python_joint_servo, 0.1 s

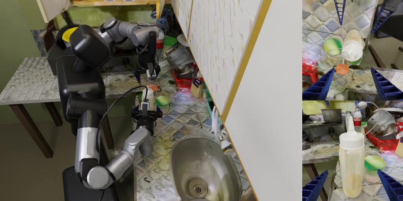R joints 15 -61 -2 -131 51 -39 13, 301 -112 165, 41 90 -13, 91 -41 0, 103. L joints -127 31 -70 -71 115 104 113, 328 -43 287, 1 0 -100, -99 16 -1, 79. Camera 14 -867 986, 27 67 -69, 92 -38 -1
right.servo_j([0.261, -1.058, -0.039, -2.295, 0.892, -0.672, 0.225])
right.gripper.move(0.103)
left.servo_j([-2.219, 0.544, -1.219, -1.239, 2.003, 1.808, 1.968])
left.gripper.move(0.079)

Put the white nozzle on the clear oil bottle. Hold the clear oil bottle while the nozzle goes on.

right.servo_j([0.278, -1.057, -0.058, -2.299, 0.879, -0.689, 0.216])
left.servo_j([-2.228, 0.542, -1.214, -1.227, 2.009, 1.818, 1.973])
left.gripper.move(0.080)
